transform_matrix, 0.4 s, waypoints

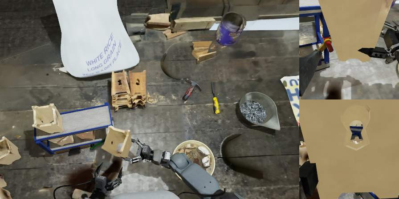R 389 109 270, 29 95 7, 96 -29 0, 85. L 295 149 316, 88 -32 -35, -30 -95 11, 95. Camera 68 -4 1494, 43 -3 -90, -5 -100 1
right matrix: -0.019 0.956 0.293 0.389 -0.066 -0.294 0.953 0.109 0.998 -0.001 0.069 0.270; gripper: 0.085
left matrix: 0.373 -0.297 0.879 0.295 -0.005 -0.948 -0.318 0.149 0.928 0.114 -0.355 0.316; gripper: 0.095

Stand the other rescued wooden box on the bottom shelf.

right matrix: -0.020 0.955 0.294 0.389 -0.067 -0.295 0.953 0.109 0.998 -0.001 0.070 0.271; gripper: 0.061
left matrix: 0.378 -0.296 0.877 0.377 0.012 -0.946 -0.325 0.121 0.926 0.134 -0.354 0.284; gripper: 0.101
